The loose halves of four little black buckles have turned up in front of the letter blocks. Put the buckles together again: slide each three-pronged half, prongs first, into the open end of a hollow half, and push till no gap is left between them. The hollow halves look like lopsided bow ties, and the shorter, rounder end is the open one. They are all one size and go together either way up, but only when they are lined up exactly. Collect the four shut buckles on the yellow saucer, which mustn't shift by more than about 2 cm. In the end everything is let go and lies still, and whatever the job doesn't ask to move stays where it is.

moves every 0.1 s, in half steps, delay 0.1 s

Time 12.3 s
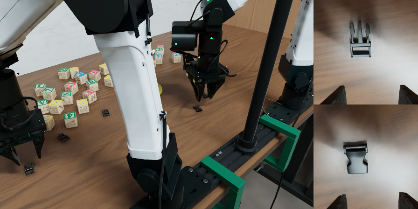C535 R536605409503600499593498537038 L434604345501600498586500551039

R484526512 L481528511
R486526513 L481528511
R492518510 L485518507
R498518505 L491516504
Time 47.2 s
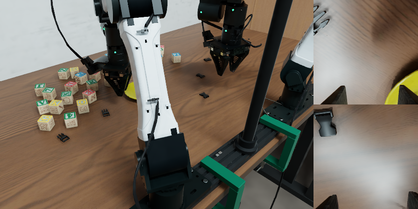C535 R555594428502600498586499551050 L473604413504600492517507598038

L442462452514530507500
L442462452514530507500
L440464451514532507500
L440466451515532509500
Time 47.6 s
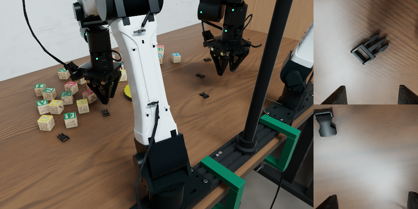C535 R555594428502600498586499551050 L465603402505600492528506596038

L442466450515532509500
R474500501500498500487 L442466450513532509500
R447502505500496500487 L439468449513532509500
R425500508500494500494 L437470450513532509500
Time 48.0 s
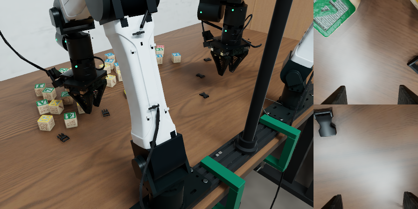C535 R554594428503600498586499552041 L456603390506600493539504592038

R423514509502492504500 L440474451513532509500
R435526508502494504500 L446476459511530510500
R455530503501494502500 L455476470511528510500
R461526502 L459476479511524510500
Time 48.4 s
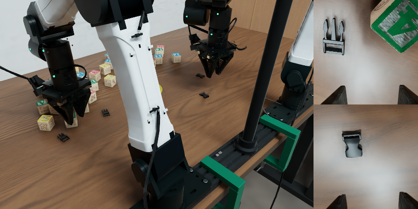C535 R545597430503600498584499555038 L448604379507600494549502587038

R468518502 L466474489512520512500
R476520500500496500500 L472480497510516513500
R479522498 L477486502510512513500
R484522499 L478488504509510511500
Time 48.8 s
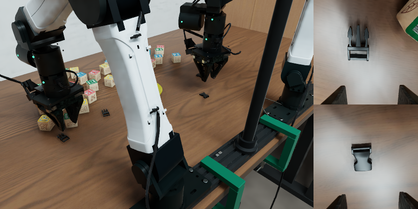C535 R542601430502600498583499555038 L445605375506600494556501583038

R489524496 L478488504509508511500
R495526494 L478488506509506511500
R498530492498496496500 L480490505507506510500
R503532492497496495500 L480492505507506510500
